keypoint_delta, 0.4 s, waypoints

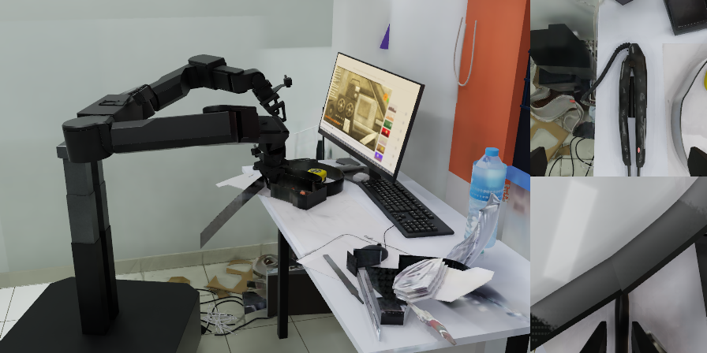R 21 701 1836, 0 98 22, 82 -12 57, 14. L 54 523 2086, 52 84 17, 25 4 -97, 84. Camera 725, 0 34 94, 100 0 0

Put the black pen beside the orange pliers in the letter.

R499420489506500505498500499 L501500500501501497497500505
